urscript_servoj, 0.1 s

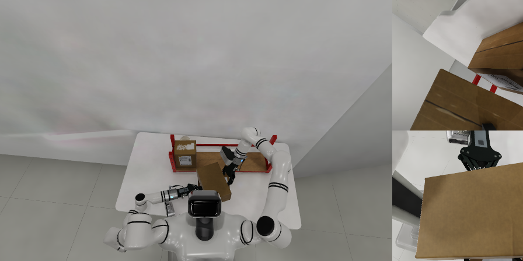R joints 77 76 -153 -47 -50 -89 97, 308 -129 210, -36 29 -88, 91 31 -27, 62. L joints 4 -104 113 81 -122 -61 -98, 258 11 195, 28 -95 -14, 82 31 -48, 0. Camera -113 19 1331, 55 2 -83, 1 -100 -1
servoj([1.3435, 1.3278, -2.6642, -0.8141, -0.8810, -1.5593, 1.6934]) # right
rq_move(0) # right
servoj([0.0740, -1.8170, 1.9713, 1.4125, -2.1354, -1.0596, -1.7160]) # left
rq_move(255) # left

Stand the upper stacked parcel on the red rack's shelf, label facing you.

servoj([1.2842, 1.2996, -2.6206, -0.8306, -0.8078, -1.5676, 1.7089]) # right
servoj([0.0188, -1.8192, 1.9468, 1.3399, -2.1953, -1.1483, -1.7088]) # left
